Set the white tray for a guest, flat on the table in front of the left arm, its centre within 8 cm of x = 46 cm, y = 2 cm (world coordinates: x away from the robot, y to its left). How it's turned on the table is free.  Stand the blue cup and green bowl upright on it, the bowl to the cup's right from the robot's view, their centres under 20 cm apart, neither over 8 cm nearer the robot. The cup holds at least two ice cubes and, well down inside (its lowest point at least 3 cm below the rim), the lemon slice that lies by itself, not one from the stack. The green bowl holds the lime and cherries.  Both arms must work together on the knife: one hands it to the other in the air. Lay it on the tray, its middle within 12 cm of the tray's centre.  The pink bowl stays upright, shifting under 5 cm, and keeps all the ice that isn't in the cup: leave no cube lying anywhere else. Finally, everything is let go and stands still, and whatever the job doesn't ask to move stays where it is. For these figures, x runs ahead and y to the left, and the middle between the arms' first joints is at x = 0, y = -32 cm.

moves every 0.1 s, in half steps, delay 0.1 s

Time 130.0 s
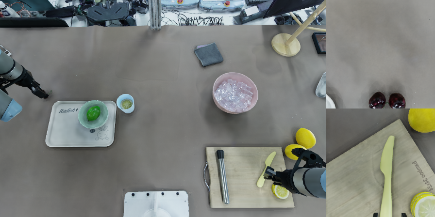C571 R606684239500600500585500447034 L358696338500600500431500572076

L496518496
L498518498
L498516498
L498514498
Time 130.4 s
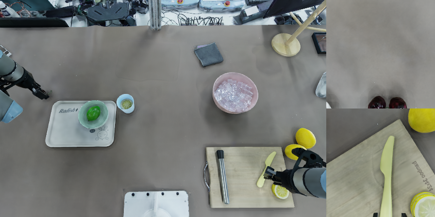C571 R606684239500600500585500447034 L358699338500600500431500572076

L500512500
L500510500
L502510500
L502510500
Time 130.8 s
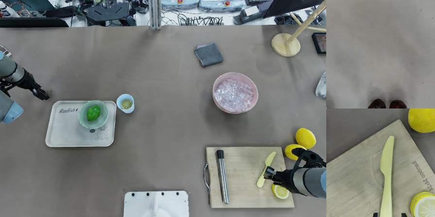C571 R606684239500600500585500447034 L358700337500600500431500572076

L502510500
L502510500
L502510500
L502508500
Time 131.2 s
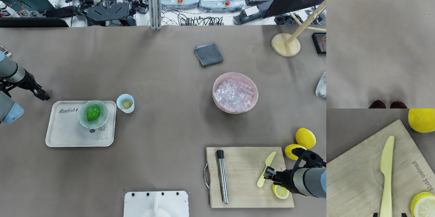C571 R606684239500600500585500447034 L358701337500600500431500572076

L502508500
L502508500
L500510500
L500508500
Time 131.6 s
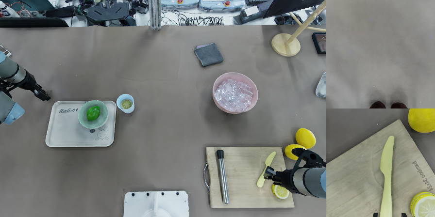C571 R606684239500600500585500447034 L358702337500600500431500572076

L500506500
L502504500
hold
hold
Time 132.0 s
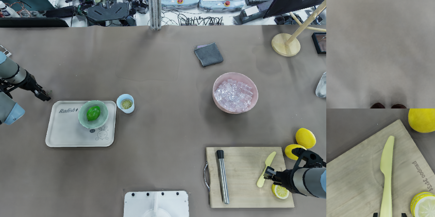C571 R606684239500600500585500447034 L358703337500600500431500572076

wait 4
L498500500500502500460
L498500500500502500460
L498500500500502500460
hold
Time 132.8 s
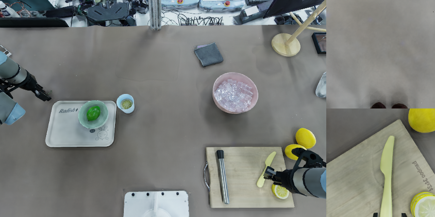C571 R606684239500600500585500447034 L358703337500600500431500573067

L498500500500500500460
L498500500500500500460
L506476496500498500460
L512452495500496500460
